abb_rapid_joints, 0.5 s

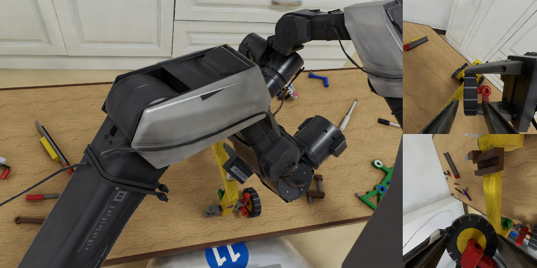R joints 30 136 -119 62 49 19, 311 -3 478, -48 72 -50, -14 -63 -77, 66. L joints -68 127 -72 -4 70 -91, 285 -12 478, 80 13 -59, 48 -72 49, 37. Camera -39 181 992, 54 -20 -81, -19 -97 12
T_ROB_R: MoveAbsJ [30.2,136.5,-119.2,62.0,48.8,19.4], vmax, fine, tool0;
T_ROB_R: g_MoveTo 65.7;
T_ROB_L: MoveAbsJ [-68.5,126.8,-71.6,-3.6,70.1,-91.3], vmax, fine, tool0;
T_ROB_L: g_MoveTo 37.3;

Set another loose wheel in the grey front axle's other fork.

T_ROB_R: MoveAbsJ [30.2,136.5,-119.1,61.9,48.9,19.4], vmax, fine, tool0;
T_ROB_R: g_MoveTo 30.5;
T_ROB_L: MoveAbsJ [-68.4,126.9,-71.8,-3.4,69.8,-91.4], vmax, fine, tool0;
T_ROB_L: g_MoveTo 0.0;
